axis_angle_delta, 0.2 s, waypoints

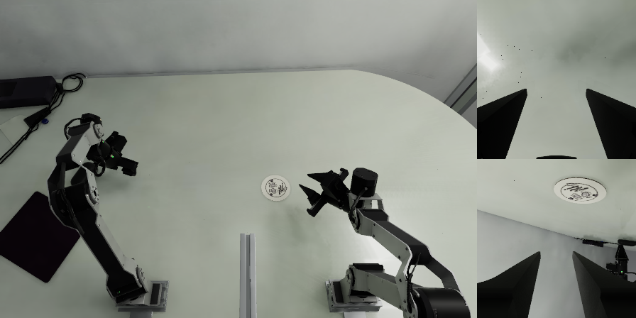R 297 -189 126, 66 58 -47, -72 68 -17, 40. L 382 403 61, 13 -10 -99, 36 93 -5, 73. Camera -106 8 897, 53 1 -85, -1 -100 -1

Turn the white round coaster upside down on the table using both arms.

right position: 1.3 2.0 -10.0; rotation: 0.22 0.51 0.83 18.5; gripper: 4.0
left position: -0.2 -7.7 0.1; rotation: -0.01 0.32 -0.95 3.1; gripper: 6.8
